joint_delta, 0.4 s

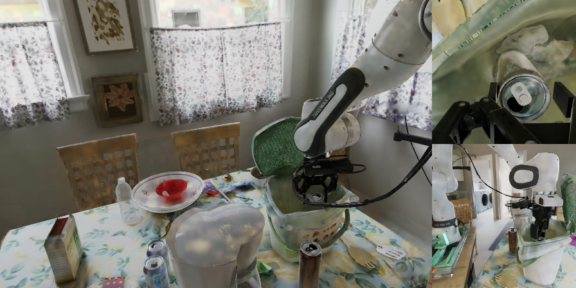R joints -19 15 -9 -132 1 146 23, 459 -240 173, -4 0 -100, 76 64 -3, 67. Camera 169 551 710, 62 -69 -37, -76 -65 -7

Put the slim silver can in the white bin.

R507441497479485461516501
